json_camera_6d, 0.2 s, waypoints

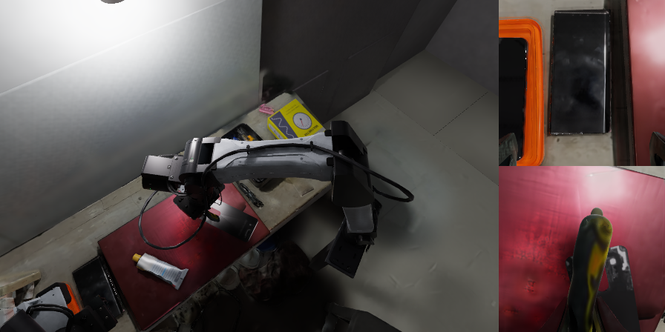R -122 92 673, -15 37 92, 63 -68 38, 17. L -343 314 558, -30 6 95, 81 -52 28, 85. Camera 759, 0 -48 -88
{"right": {"position": [-0.122, 0.092, 0.673], "rotation": [-0.764, -0.632, 0.128, 0.626, -0.680, 0.381], "gripper": 0.017}, "left": {"position": [-0.343, 0.314, 0.558], "rotation": [-0.513, -0.851, -0.110, 0.805, -0.521, 0.283], "gripper": 0.085}}

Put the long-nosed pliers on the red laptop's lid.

{"right": {"position": [-0.153, 0.147, 0.664], "rotation": [-0.863, -0.497, 0.097, 0.489, -0.768, 0.414], "gripper": 0.002}, "left": {"position": [-0.343, 0.314, 0.558], "rotation": [-0.509, -0.853, -0.110, 0.809, -0.519, 0.275], "gripper": 0.085}}
